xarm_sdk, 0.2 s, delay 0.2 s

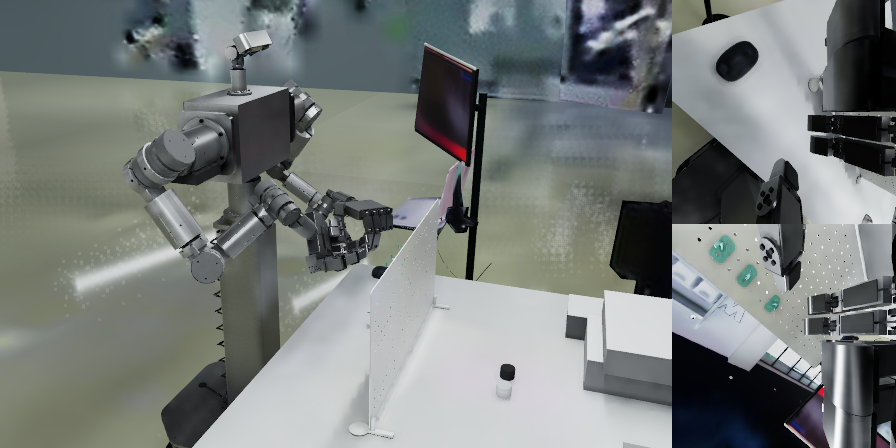R 386 -39 313, 97 21 14, 22 -97 -10, 35, tips -108 -49 144, -115 -85 143, -93 -103 144, -51 -80 42, -35 -101 42. L 258 317 172, -1 -22 -98, 100 -2 -1, 42, tips -108 56 142, -117 98 141, -94 115 142, -46 83 42, -29 104 40. Camera 898 -1679 1015, -32 88 -34, 94 34 0
right.set_servo_cartesian([386.0, -38.6, 313.4, -34.6, -80.1, -133.0])
right.set_gripper_position(185)
right.move_thumb(-107.8, -49.2, 143.8)
right.move_index(-115.4, -84.7, 143.4)
right.move_middle(-93.3, -103.1, 144.2)
right.move_ring(-50.8, -79.6, 42.4)
right.move_little(-34.5, -101.1, 41.9)
left.set_servo_cartesian([257.9, 316.9, 171.8, -179.6, 12.6, 89.1])
left.set_gripper_position(211)
left.move_thumb(-107.8, 55.6, 141.9)
left.move_index(-117.3, 98.0, 141.2)
left.move_middle(-94.1, 115.5, 142.4)
left.move_ring(-46.3, 83.3, 41.7)
left.move_little(-28.7, 103.7, 39.8)

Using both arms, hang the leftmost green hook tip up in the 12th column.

right.set_servo_cartesian([382.7, -42.0, 312.3, -35.1, -79.9, -133.0])
right.set_gripper_position(178)
right.move_thumb(-107.9, -49.3, 143.8)
right.move_index(-115.5, -84.7, 143.5)
right.move_middle(-93.4, -103.2, 144.2)
right.move_ring(-51.2, -79.8, 41.9)
right.move_little(-34.8, -101.3, 41.4)
left.set_gripper_position(202)
left.move_thumb(-107.8, 55.7, 141.9)
left.move_middle(-93.7, 115.0, 142.3)
left.move_ring(-46.5, 83.5, 41.1)
left.move_little(-28.7, 103.8, 40.1)
